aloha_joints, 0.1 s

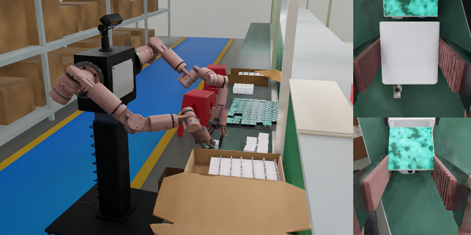R joints -39 92 62 -48 57 62 -49, 478 50 26, 14 63 -77, 98 -22 0, 40. L joints -147 -95 135 -50 -52 81 52, 494 119 19, -5 -26 -97, -98 21 -1, 48. Camera 933 -1681 839, -32 88 -34, 94 34 0
[-2.572, -1.660, 2.350, -0.866, -0.900, 1.413, 0.911, 0.59, -0.674, 1.601, 1.082, -0.844, 0.994, 1.079, -0.847, 0.49]

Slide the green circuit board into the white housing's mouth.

[-2.568, -1.660, 2.352, -0.880, -0.898, 1.415, 0.897, 0.46, -0.699, 1.592, 1.084, -0.872, 1.008, 1.062, -0.858, 0.41]
